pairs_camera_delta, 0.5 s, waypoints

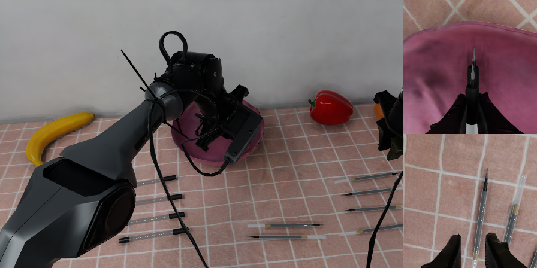R 342 27 612, 9 62 78, 25 74 -62, 17. L 65 -1 703, 33 42 84, -59 79 -17, 9. Camera 557, -7 -70 -71

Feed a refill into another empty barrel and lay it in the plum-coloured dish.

R: position x=+19 y=+14 z=+10 rotation rx=-5.4 ry=+3.4 rz=+5.4 grip=+1 | L: position x=+1 y=+10 z=+5 rotation rx=-1.8 ry=+0.4 rz=+1.2 grip=-4
